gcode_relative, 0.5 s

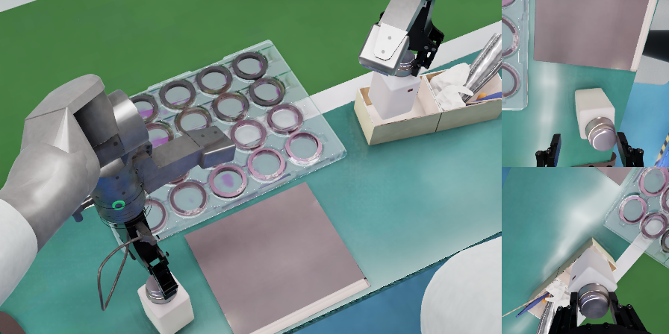R 529 -285 175, -1 -1 -100, 82 57 -1, 39. L 415 142 111, -20 -5 -98, -96 -20 21, 70. Camera 12 196 996, 47 -23 -85, -43 -90 0

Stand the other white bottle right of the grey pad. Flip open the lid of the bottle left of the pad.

T1 G91 G1 X-31.4 Y18.5 Z0.1 A0.2 B-0.2 C20.2 S31.5
T2 G91 G1 X13.5 Y2.9 Z17.7 A0.0 B0.0 C-0.1 S70.2
